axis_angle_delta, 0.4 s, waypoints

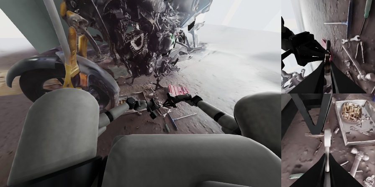R 467 -142 195, -10 81 -58, 99 13 1, 7. L 440 -93 217, 19 -86 -47, -7 47 -88, 11. Base. Camera 67 59 750, 70 0 -71, 0 -100 0

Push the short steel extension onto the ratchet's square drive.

right position: -0.3 0.1 -0.1; rotation: 0.09 0.47 0.88 0.7; gripper: 0.0
left position: 1.0 0.5 0.1; rotation: 0.20 -0.43 0.88 1.2; gripper: 2.8
base: 0.0 0.0 0.0
